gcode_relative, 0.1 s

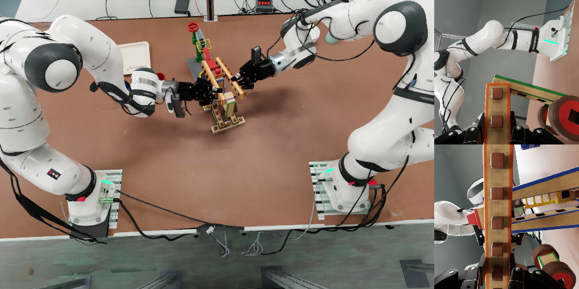R 358 -84 219, -41 91 1, -20 -9 -98, 32. L 300 -22 228, -20 -97 9, -19 -5 -98, 32. Camera -257 11 1030, 39 -1 -92, -5 -100 -1

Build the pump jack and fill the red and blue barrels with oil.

T1 G91 G1 X-0.2 Y0.6 Z-0.1 A-0.1 B-0.2 C-0.3 S0.0
T2 G91 G1 X0.0 Y0.0 Z0.0 A0.0 B0.0 C0.0 S0.0
